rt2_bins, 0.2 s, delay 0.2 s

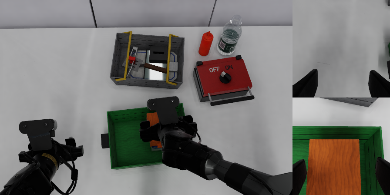R 322 -27 112, 58 8 -81, 13 -99 0, 83. L 254 247 149, 61 5 -79, 10 -100 1, 59. Camera 17 24 924, 43 0 -90, 0 -100 0

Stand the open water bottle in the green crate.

0 149 120 134 140 129 140 40 128 128 128 128 128 128 102
